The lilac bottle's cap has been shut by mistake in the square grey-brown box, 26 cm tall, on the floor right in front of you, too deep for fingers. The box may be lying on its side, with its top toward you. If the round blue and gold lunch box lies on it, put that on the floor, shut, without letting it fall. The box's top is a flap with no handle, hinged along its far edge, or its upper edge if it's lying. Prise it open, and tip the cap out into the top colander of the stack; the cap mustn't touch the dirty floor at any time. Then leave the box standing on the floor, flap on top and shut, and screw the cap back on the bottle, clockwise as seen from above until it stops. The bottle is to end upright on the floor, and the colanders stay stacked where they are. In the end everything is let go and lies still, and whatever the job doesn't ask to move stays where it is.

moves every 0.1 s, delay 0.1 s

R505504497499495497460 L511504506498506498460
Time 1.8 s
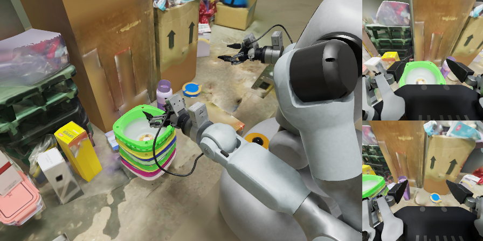C548 R538660497416524548549499587092e682638417 L471660415433524570572501569092e582639295

R509507494498490495460 L522507512495513496460
R517513491497483490460 L537512519491522495460
R522519488496478487460 L547516524489528494460
R525526490498477486460 L549523525488529494460
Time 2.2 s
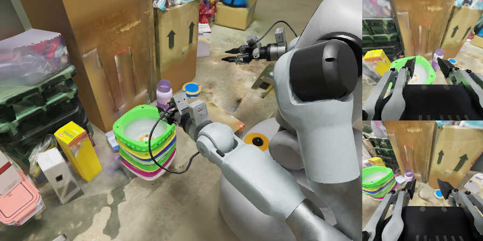C548 R542664492411534530532500595049e688632426 L483665421453536581587501550048e573637289

R526535490498477485460 L548528525488528496460e435495488
R526544490499478485472 L545537523487527497471e434498497
R525547492500478486486 L543542522487526498486
R523551492501480487500 L540545521488524499500
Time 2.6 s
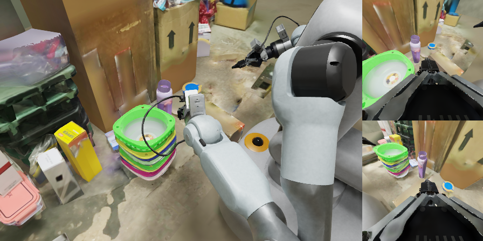C548 R551678486414552499498499600000e695621446 L502677431490552585599501512000e549635285

R521551494502482488500 L539547519489523500500
R519552491502483489500 L536550517489521501500
R518551493502484489500 L534552516490520502500
R517552493502485490500 L534553517490520502500e466513537
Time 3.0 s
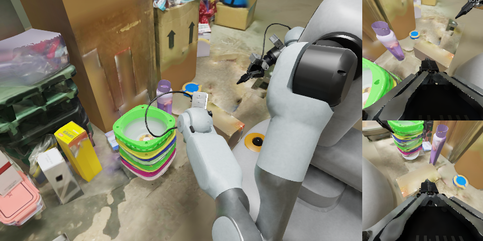C548 R559698482427565479472499596000e692617462 L518695439515565575598501479000e531640295

R516551494503485491500 L533554516490519502500e470514542
R513542495502488493500 L524544512492515502500
R509531498502492495500 L519534508495511501500
R505516500501496497500 L508518504497505501500
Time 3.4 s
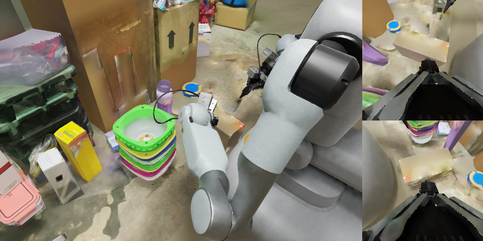C548 R564714479439573469455500589000e686620470 L530712445529573562591500458000e521645309

R502505499 L503507501
hold
hold
hold
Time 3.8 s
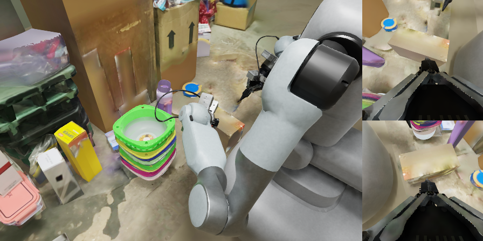C548 R566718479442574468452500588000e684622471 L531717446531575559589500454000e520646312

hold
R500515496 L503515499500502500500
R500529492 L506529497500503500500
R500527491 L506528495
R500527492 L505529496499502500500
R499531492 L507532497500503500500
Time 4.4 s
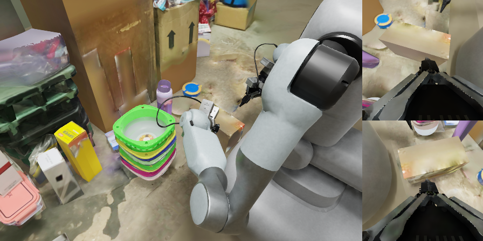C548 R566727477442574467452500587000e682626468 L534725445533575558587500451000e521647314

R501527491 L505528496
R500528492 L504529496500502500500
R498532492 L506532499500503500500
R500525492 L505526497
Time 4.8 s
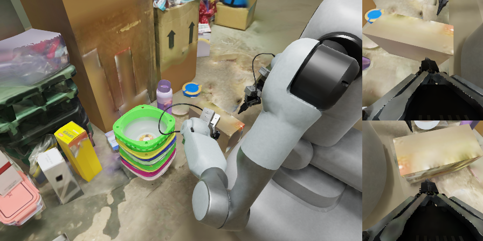C548 R565738474442574468452500587000e678632466 L536737444535574557585501447000e522649317

R499521494 L503522500
R495523496 L504523504
R493522491 L507522505
R493517491 L507517505
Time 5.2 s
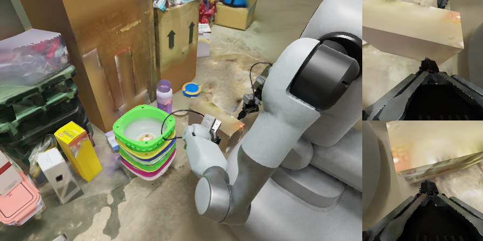C548 R564747471442574467452500588000e674637463 L539746445536574556584500446000e524652321

R492508493 L505508507
R492503493 L507503507
R492501494 L507500507
R491500493 L510499509
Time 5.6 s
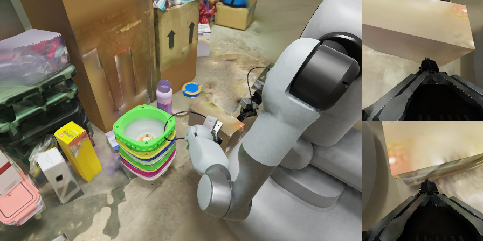C548 R562751468442575468452501588000e672640461 L540750447535575556585500447000e526653324

R493499494 L509498507
R495498495 L509497506
R496487495 L509486506
R496477496 L509476506
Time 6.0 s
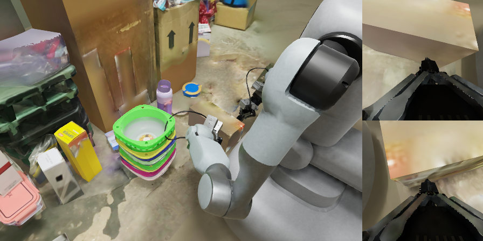C548 R561751468442575468452501588000e672640461 L540750447534576555585500447000e526653325

R496464498 L510462508503501499500
R496457500 L510455510503501499500
R496455502 L512452512502501498500
R497456502 L513453513502501498500
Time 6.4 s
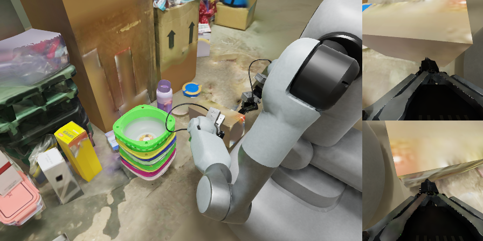C548 R562739470443576469453501588000e677634464 L542739448534576555585500447000e524652322

R498459503 L513456514503500499500
R499462503 L514459515503500499500e504502500
R501467504 L515463516503500498500
R502470505 L515465517503500498500
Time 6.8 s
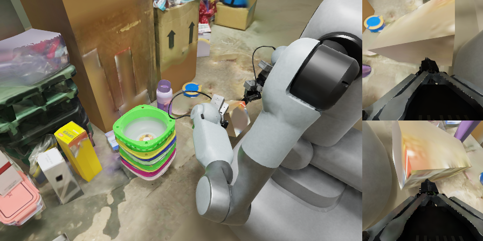C548 R563727473442576469453500588000e682627467 L544727451533577555586500448000e524651321

R502473504 L514468516503501499500
R501475503 L513470515503501499500
R500477500 L512473513
R499479499 L511475511
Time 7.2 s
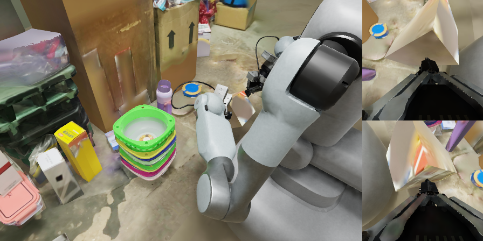C548 R566717478442576469453500588000e685621470 L547717455533576556586500449000e524652323

R498481497 L510476510
R498482497 L510477509e507504504
R498482496 L510477509e508504504
R498481496 L510477509
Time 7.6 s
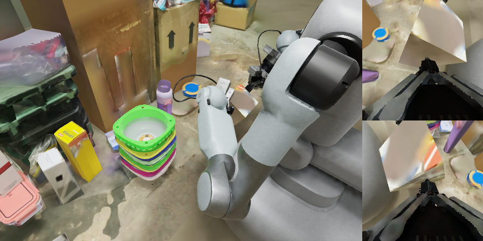C548 R567711480442576469453500588000e687617471 L548711457533576555586500449000e525653324

R496486494 L508482507
R495491493 L507487506503501499500
R495494492 L506490506
R495494492 L506491505
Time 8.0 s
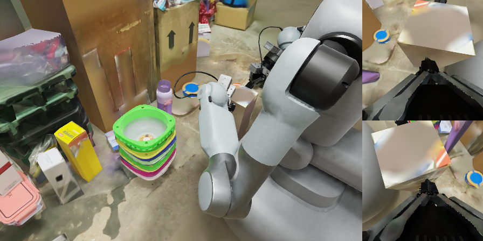C548 R567708480443576469453500588000e688615472 L549708458533576556586500449000e525653325

R496494492 L506491505
R496494492 L506491505
R495494493 L506491505
R495494493 L506492505
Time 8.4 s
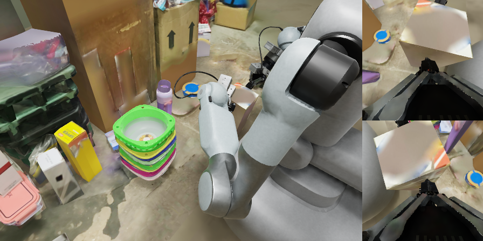C548 R567708480443576469453500588000e688615472 L549708458533576556586500449000e525653325

R495494493 L505493504
R495495493 L505493504
R495495493 L505493504
R495495492 L506493504
R495495492 L506494504
R495495492 L506494504
R495495492 L506494504
R495495492 L506494504
R495495492 L506494504
R495495492 L506494504
R493500494 L503499506502499499500
R491506496 L501505508502498499500
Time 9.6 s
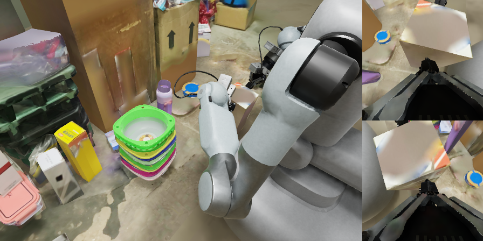C548 R567709481443576469453500588000e687615472 L549707458533576556586500449000e526653325

R489509497 L500509508501497499500
R489509496 L499509507501497499500
R488506496 L499506507501497499500
R490506495 L501507506501497498500e515506503
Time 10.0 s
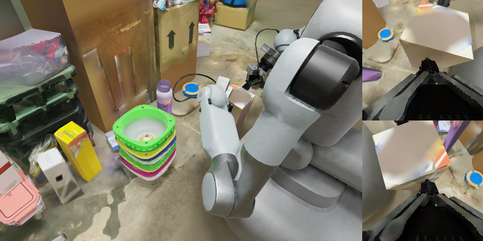C548 R564712483442575470453499588000e684619472 L545711461529575559589502454000e528655326

R492507494 L503507504500498498500e517506503
R493507493 L505507503500498497500
R497505491 L509505501500499497500
R499503489 L512503499
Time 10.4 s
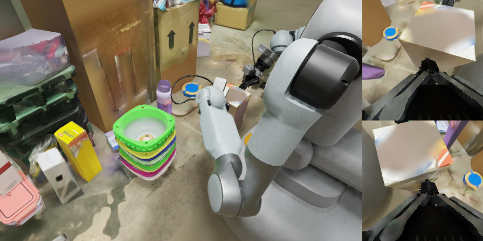C548 R561714485441575470453499588000e682623473 L542713463525575561591503459000e532656327

R504502493 L509502493499502497500
R508502498 L506503488499502498500
R512502504 L501503484
R512501511 L495502484
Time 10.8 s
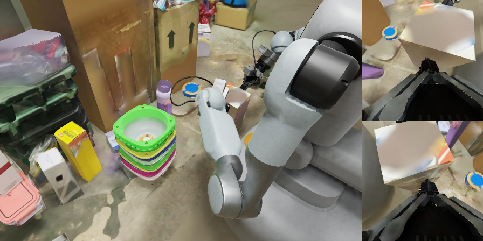C548 R562715484441574467452500588000e682622473 L542713461527575561591501458000e532656325

R513494509499505503500 L489494486
R515489501498509506500 L487485490e500497491
R524482494497514509500 L480474485500498500500e501495485
R529473492496518513500 L474466480501496500500
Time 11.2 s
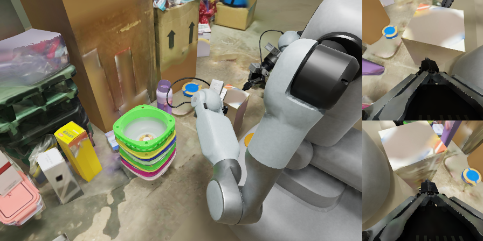C548 R567711487434569472460499592000e688617467 L539709456528574560590500457000e532654320

R531472479495521515500 L465466468504487500500
R529472469496524517500 L462470459506479500500
R521474457497524518500 L463476449507474500500
R515477452497524517500 L462474449508472500500
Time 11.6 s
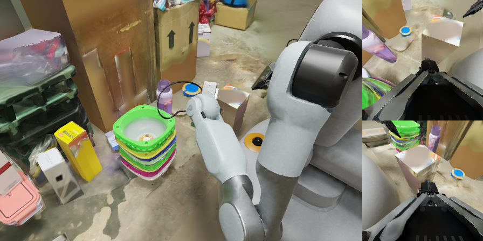C548 R577701481416553489486498599000e702609446 L527698445518571568596501473000e538650307

R502486455498518512500 L463477446508472499500
R493495460499512508500 L462477448508472500500
R488495474500507506500 L461483445507474501500
R491499480499505504500 L461487444507476501500
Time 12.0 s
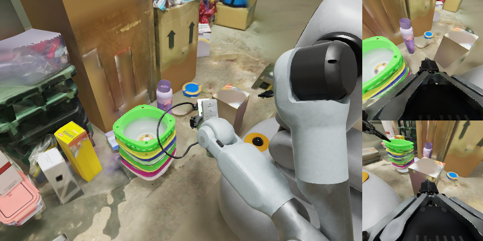C548 R579695464408537512512499599000e704607416 L512687426489561578599502513000e567639289

R495499491 L460495441507478502500
R498499496 L462500440506479503500
L463507437505480503500
L464508438505482503500e519475492
